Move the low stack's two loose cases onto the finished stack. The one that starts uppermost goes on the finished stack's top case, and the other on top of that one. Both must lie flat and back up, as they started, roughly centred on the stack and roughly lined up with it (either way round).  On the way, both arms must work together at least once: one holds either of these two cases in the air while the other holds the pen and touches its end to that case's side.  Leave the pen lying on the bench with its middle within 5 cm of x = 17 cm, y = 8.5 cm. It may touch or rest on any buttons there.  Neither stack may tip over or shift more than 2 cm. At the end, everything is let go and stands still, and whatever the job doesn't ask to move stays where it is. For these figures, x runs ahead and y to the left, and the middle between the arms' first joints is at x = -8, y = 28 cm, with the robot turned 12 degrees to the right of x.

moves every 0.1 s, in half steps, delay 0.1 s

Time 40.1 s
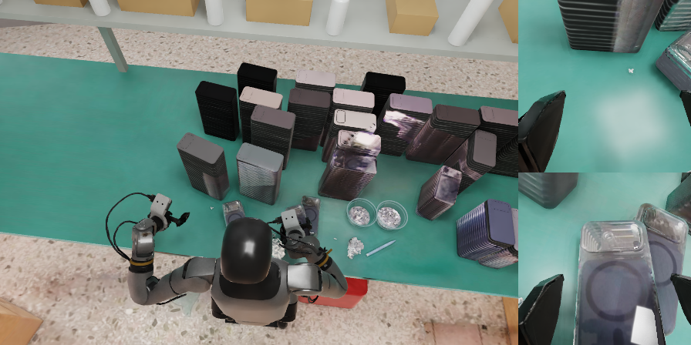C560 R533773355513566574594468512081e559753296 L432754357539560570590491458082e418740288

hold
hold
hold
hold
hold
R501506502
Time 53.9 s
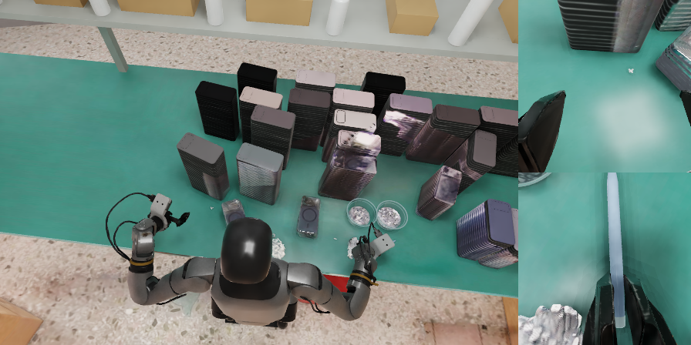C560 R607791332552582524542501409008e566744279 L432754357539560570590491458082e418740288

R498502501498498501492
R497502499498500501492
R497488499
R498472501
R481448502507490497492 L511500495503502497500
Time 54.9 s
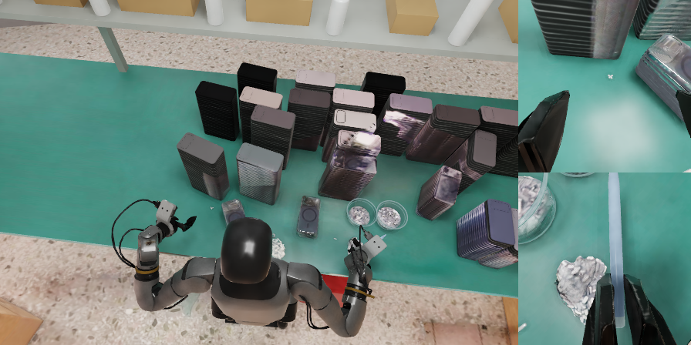C560 R594780330548576544559509420008e560743267 L441755353547552572588483455075e423747284

R394444527547450493492 L625486457517518464493
R391450525547450497492 L622486460513518466495
R386456523545448502492 L610488467508516468495
R383458522543448508492 L595490472505516472500
R381460521541448513492 L591486478506516469500
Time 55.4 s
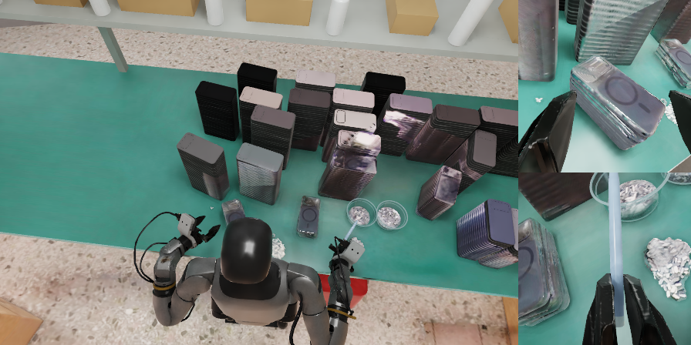C560 R571771334525554580583531453008e546741254 L463754345562532571578468446065e433754275

R380462519540448517492 L591478484508514464500
R378464516538448523492 L601474487505514456494e468466507
R377466512537448525492 L605476485503514453494e495512519
R376468510533448531492 L610480487498514446492
R378470510532448534492 L611486489493518444494
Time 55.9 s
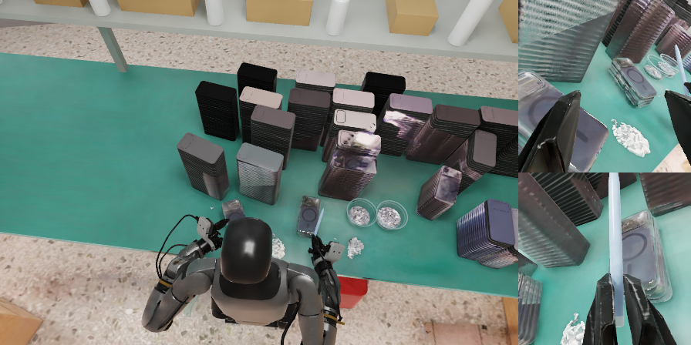C560 R546763338484528595586550500008e540741251 L483751343575511565561452437058e428746272

R377470508529448537492 L608496492486526443493
R378472505526446539492 L604502494481530441495
R387474501520450537492 L587506499481530447500
R397478499515452535492 L574508505484528453500
R424486496508464529492 L555504507488522468500
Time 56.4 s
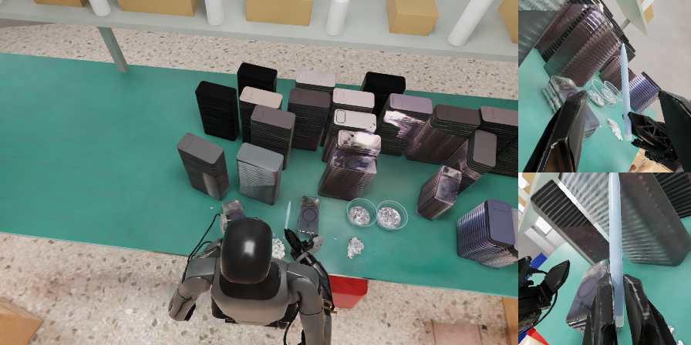C560 R521756341445499583563565543008e541747257 L503749344583483553527429435050e440761281

R445490493503474523492 L544498505490516476500
R469494494500486515492 L529494496494510487500
R482494495500492509492 L518492492498508490500
R489494496499496507492 L512490488499506494500
R492494497499498507492e490502498 L512488488499506494500
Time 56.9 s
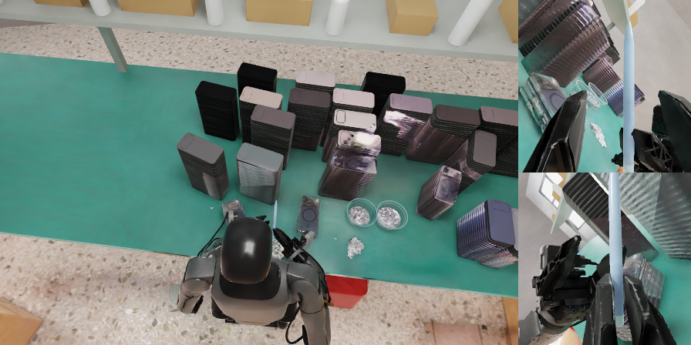C560 R513756341434492574550569553008e543750261 L508751347584477549515423438050e445764286

R492492497501498506492 L510486489501506493500
R495492498 L510486489502506495500
R495494498 L509488492502504495500
R497496499 L507490495
L503494497
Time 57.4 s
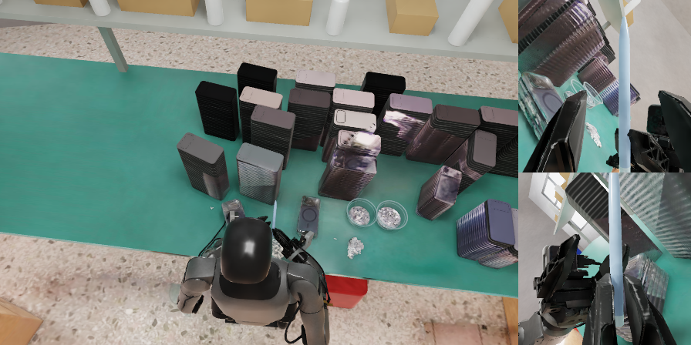C560 R513755340433490574549569553008e542751261 L509750346584475547512423437050e445764286

hold
hold
hold
hold
L508496509498500501485
L519492518498500501485
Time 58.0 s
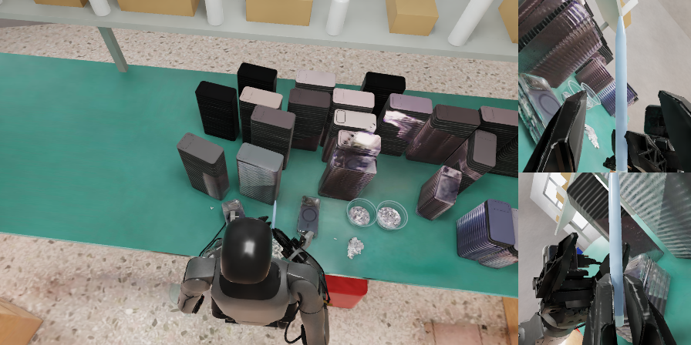C560 R512755340433490574548570553008e542751261 L510749346584474547512423437047e446765287

L529490522500500500484
L531496521498500501491
L522502515497500503486
L511508506498500505489
L504508500499500503494
